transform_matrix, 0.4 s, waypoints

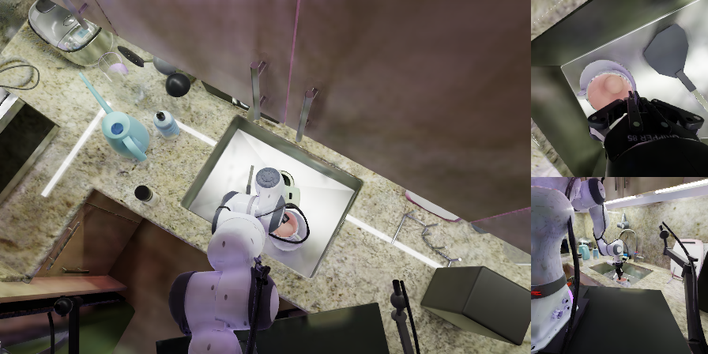R 540 -204 -64, -17 -6 -98, 85 50 -18, 6. Camera 344 -139 1372, 23 -3 -97, -17 -99 0
matrix: -0.500 0.848 -0.175 0.540 0.865 0.499 -0.057 -0.204 0.038 -0.180 -0.983 -0.064; gripper: 0.006

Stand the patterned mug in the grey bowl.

matrix: -0.502 0.849 -0.168 0.541 0.864 0.500 -0.053 -0.203 0.039 -0.172 -0.984 -0.065; gripper: 0.000
